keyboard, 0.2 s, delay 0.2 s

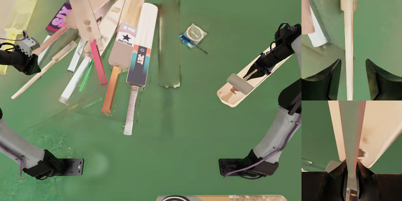R 473 657 349, -22 97 -6, 67 10 -74, 13. L -569 648 398, 19 86 47, 79 15 -60, 45. Camera 731, 0 95 33, 100 0 0

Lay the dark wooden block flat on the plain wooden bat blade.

R> d2 f11 w1 k1 j1 x13 L> a1 f10 w14 i1 j1 x1
